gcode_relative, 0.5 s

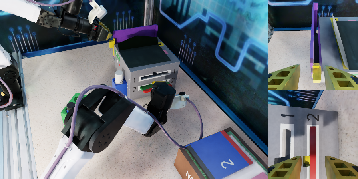R 539 33 68, 53 82 -21, 0 -25 -97, 31. L 420 301 197, 90 -5 -43, -5 -100 1, 32. Camera 160 -514 658, 32 67 -67, 91 -41 3

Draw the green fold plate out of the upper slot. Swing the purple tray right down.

T1 G91 G1 X-1.4 Y14.2 Z-2.4 A0.0 B-0.3 C0.7 S29.9
T2 G91 G1 X15.3 Y-0.8 Z-6.5 A0.1 B0.2 C0.1 S31.6
